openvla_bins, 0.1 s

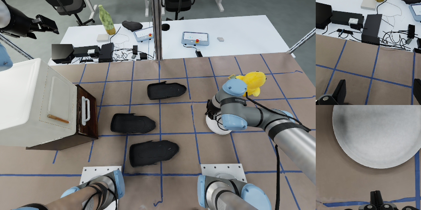R 319 56 708, 5 41 91, -3 91 -41, 3. L -458 -293 453, -13 -29 95, 97 -25 6, 88. Camera 798, -5 -41 -91

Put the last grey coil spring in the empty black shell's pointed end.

105 131 128 128 124 119 0 128 128 128 128 128 128 255
